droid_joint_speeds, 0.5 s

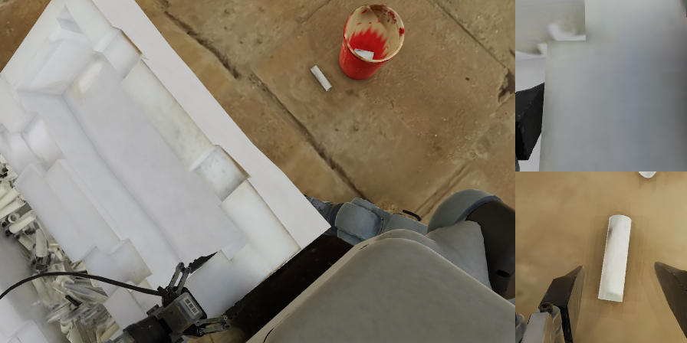R joints -98 74 16 100 -4 -25 -10, 245 -127 44, 50 28 -82, 49 -87 0, 52. L joints 101 -35 -52 -139 -33 16 68, 179 54 492, -2 -92 -40, -100 3 -2, 82. Camera 143 30 1331, 16 -14 -98, -65 -76 0

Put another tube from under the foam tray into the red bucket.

[0.14, 0.01, -0.09, -0.19, 0.05, 0.06, 0.07, 1.00, 0.00, 0.00, 0.00, 0.00, 0.00, 0.00, 0.00, 0.30]
